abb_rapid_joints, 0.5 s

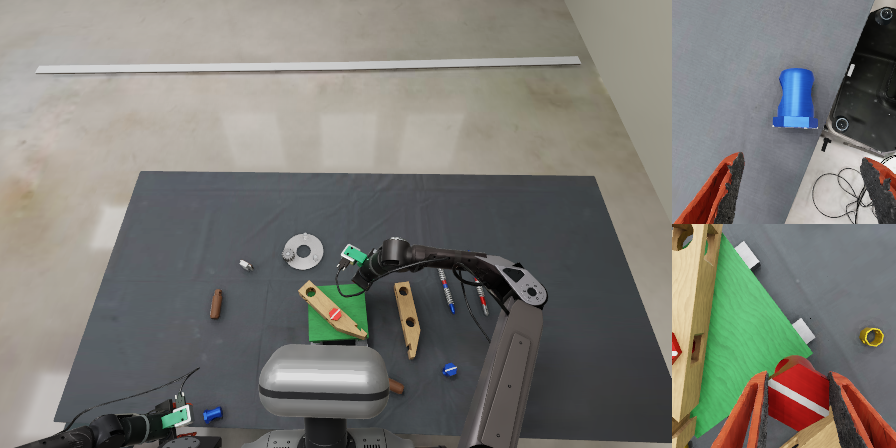R joints 40 150 -67 -11 -71 28, 457 -84 205, 19 29 -94, 83 -56 -1, 32. L joints 24 73 -38 34 14 28, 107 386 73, 15 -45 -88, -95 -32 0, 63. Camera 52 -24 1212, 50 1 -87, -1 -100 -2
T_ROB_R: MoveAbsJ [40.0,149.6,-67.3,-11.4,-71.2,27.6], vmax, fine, tool0;
T_ROB_R: g_MoveTo 31.7;
T_ROB_L: MoveAbsJ [24.2,73.3,-38.3,34.0,14.2,28.0], vmax, fine, tool0;
T_ROB_L: g_MoveTo 63.2;

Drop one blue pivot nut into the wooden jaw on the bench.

T_ROB_R: MoveAbsJ [38.6,145.7,-65.5,-14.2,-71.9,31.9], vmax, fine, tool0;
T_ROB_R: g_MoveTo 0.0;
